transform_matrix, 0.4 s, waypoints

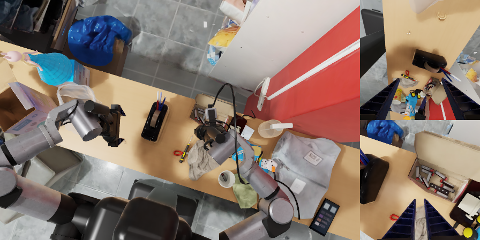R 430 -109 123, 30 32 -90, 40 -90 -19, 19. L 319 204 243, 5 -17 -98, 97 26 0, 92. Camera 307 -56 1338, 10 5 -99, 30 -95 -2
right matrix: 0.868 0.397 0.298 0.430 0.300 -0.898 0.323 -0.109 0.396 -0.191 -0.898 0.123; gripper: 0.019
left matrix: -0.253 0.966 0.047 0.319 0.951 0.257 -0.171 0.204 -0.177 0.001 -0.984 0.243; gripper: 0.092

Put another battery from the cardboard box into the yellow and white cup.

right matrix: 0.886 0.340 0.317 0.475 0.238 -0.917 0.319 -0.071 0.399 -0.207 -0.893 0.057
left matrix: -0.253 0.966 0.046 0.319 0.951 0.257 -0.170 0.204 -0.176 0.000 -0.984 0.243; gripper: 0.093
